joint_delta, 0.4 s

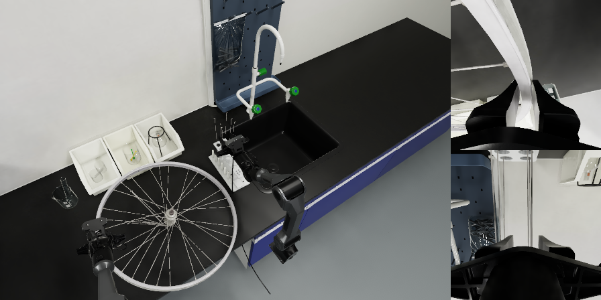R joints -3 99 -48 0 -45 -1, 486 -340 221, 100 -7 2, 7 100 -1, 41. L joints -5 87 -58 15 35 -6, 377 304 133, 61 7 -79, 13 97 19, 14. Camera -236 142 1235, 51 -34 -79, -56 -83 0

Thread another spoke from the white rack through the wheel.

R501509492497506502501 L500500500500500500495
